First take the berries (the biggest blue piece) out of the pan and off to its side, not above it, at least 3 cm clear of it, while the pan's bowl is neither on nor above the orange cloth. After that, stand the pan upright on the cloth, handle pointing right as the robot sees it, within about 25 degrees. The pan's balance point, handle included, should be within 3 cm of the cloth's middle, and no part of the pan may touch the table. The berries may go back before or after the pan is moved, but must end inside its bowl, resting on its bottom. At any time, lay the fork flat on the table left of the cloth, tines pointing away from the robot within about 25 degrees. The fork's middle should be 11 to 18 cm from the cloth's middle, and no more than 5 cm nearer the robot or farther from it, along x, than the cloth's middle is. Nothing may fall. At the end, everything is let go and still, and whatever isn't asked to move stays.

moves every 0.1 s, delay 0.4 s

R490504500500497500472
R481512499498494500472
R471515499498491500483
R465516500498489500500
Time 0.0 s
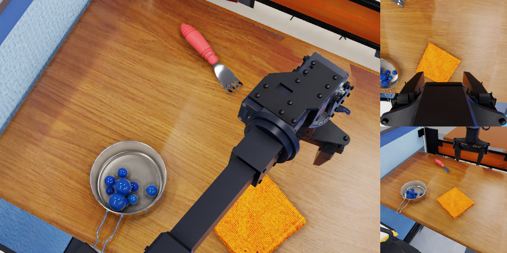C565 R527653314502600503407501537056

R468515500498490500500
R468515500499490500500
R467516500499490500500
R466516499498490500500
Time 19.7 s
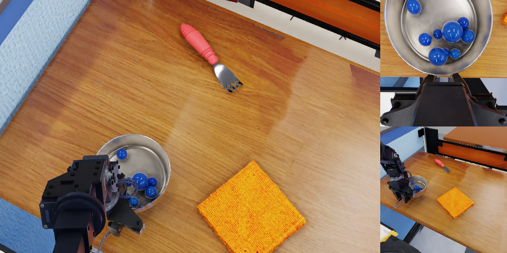C565 R472683300501600497410502544023

hold
R504500500500497500490
R509500500500494500490
R518501500500489500490
R523501500500486500490
R528501499500485500490
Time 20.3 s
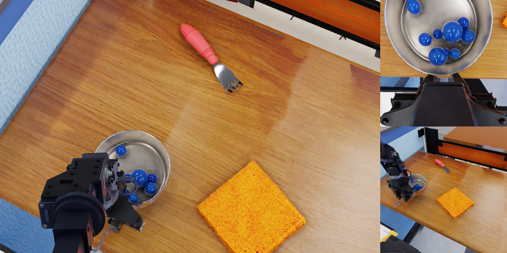C565 R472682300501600498409501541023

R530501499500484500490
R530501499499484500490
R530502499499483500490
R530504499499483501490
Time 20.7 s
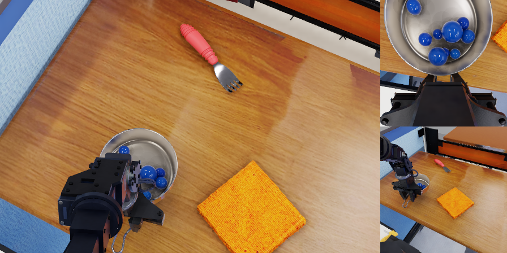C565 R480682300501600498402501518023

R530504498499484501490
R530504498499484501490
R530504498499484501490
R530504498498484501490
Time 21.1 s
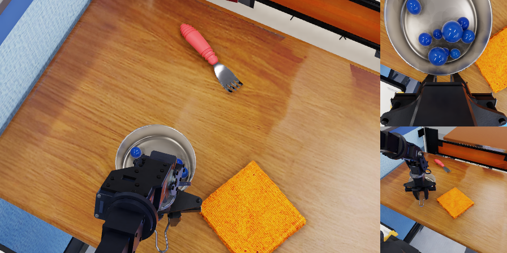C565 R491681300501600501401501489023

R529505498498484501490
R529505497498483501490
R529505497499483501490
R529505497499484501490
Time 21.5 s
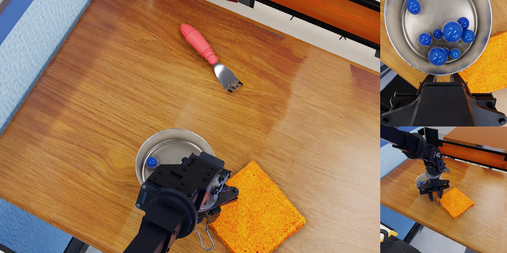C565 R503681300502600502408502461023

R529505497498484501490
R528505497498483502490
R528505497498483502490
R525508497499485502490
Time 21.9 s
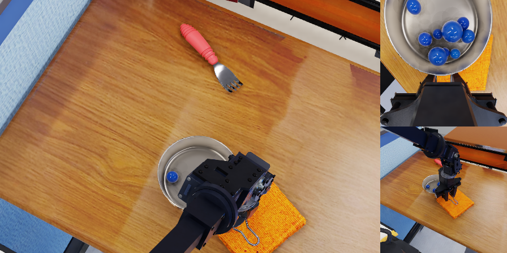C565 R515682300502600502423503437023

R521509497499487502490
R516510497498490502490
R508512497499495502490
R502514497
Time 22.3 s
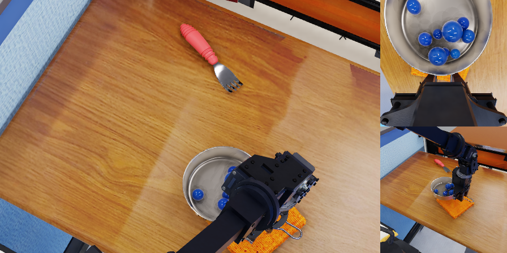C565 R526682300502600502443503418023

R500514498
R498514498498499502490
R498514497
R498514497
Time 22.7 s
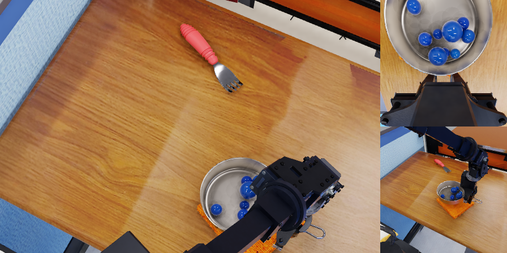C565 R531684300501600501452502412023

R498514497
R498511497499499502490
R497508497
R497506497
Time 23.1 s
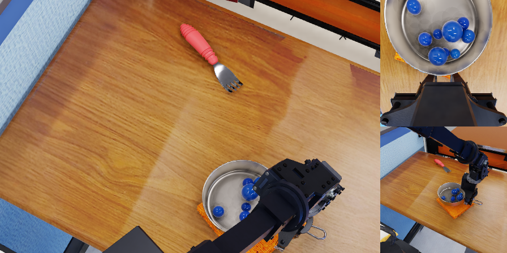C565 R531687300502600502453502412023

R496506497
R497506498
R497506498
R498504498
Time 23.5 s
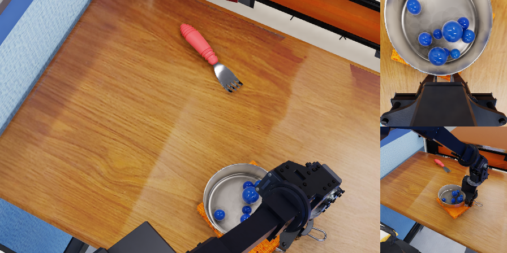C565 R532689300501600501454502411023

R498502499
hold
hold
hold
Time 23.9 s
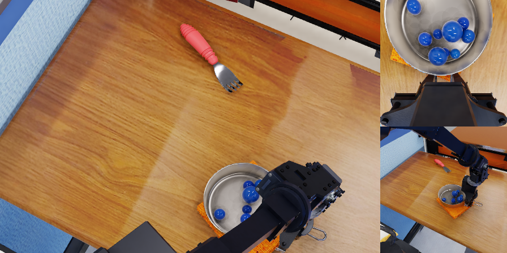C565 R532689300501600502454502411023

R500500500500501500516
R500500500500500500516
R500500500500500500513
hold
hold
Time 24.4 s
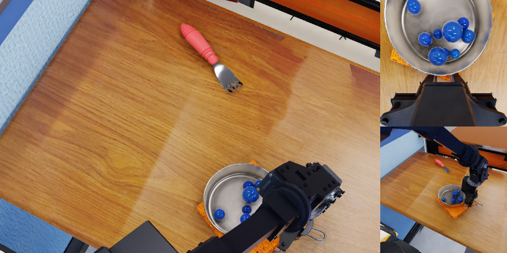C565 R532689300501600502453502411025

hold
hold
R503487499
R505474499
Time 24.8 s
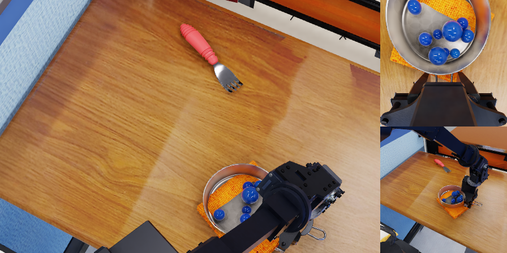C565 R532689300501600502453502412038

R504465502500505500500
R505459507502510498500
R500473511502515498500
R496488515502517498500
R492497515501518500500
R491498517502517500500
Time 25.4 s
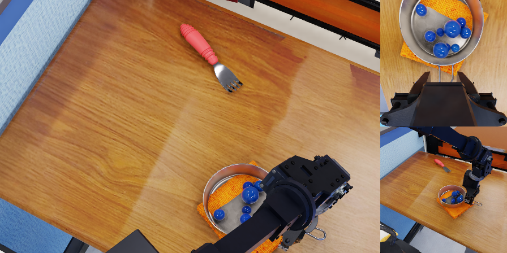C565 R532679300499600501447500415038

R490500517502517500500
R490500516502518501500
R491500517502518501500
R492500517502518500500
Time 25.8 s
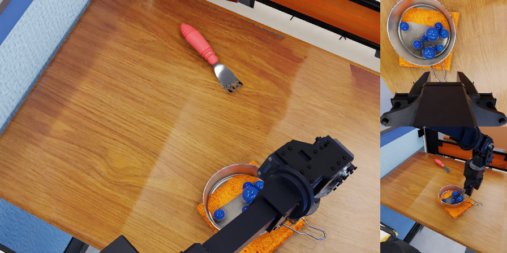C565 R531676304501600503425503434038

R491502517501517501500
R490502517501517501500
R491502517501518501500
R491502517502518501500
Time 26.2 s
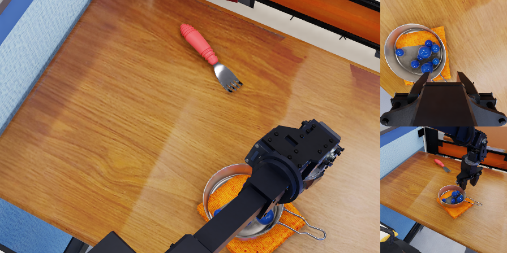C565 R528675310502600505409504458038

R490502517502517501500
R490502517502517501500
R491502517502518501500
R491503516501518502500
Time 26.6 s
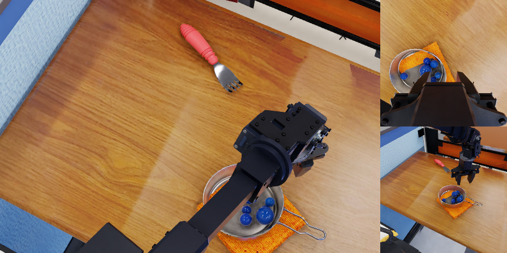C565 R526675315502600507401503485038

R490502516501517502500
R490502516501517502500
R490502516501517502500
R491502517501517502500
